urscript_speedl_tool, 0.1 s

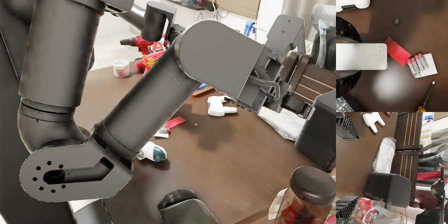R 261 325 512, 56 58 59, 72 3 -70, 105. L 26 522 885, -3 100 0, -98 -3 19, 56. Camera 598, 0 56 83, 100 1 0

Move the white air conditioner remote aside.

speedl(in_tool([0.000, 0.000, 0.000, 0.00, 0.00, 0.00]), a=5) # right
rq_move(0) # right
speedl(in_tool([-0.102, 0.130, 0.073, 0.04, -0.07, 0.33]), a=5) # left
rq_move(220) # left
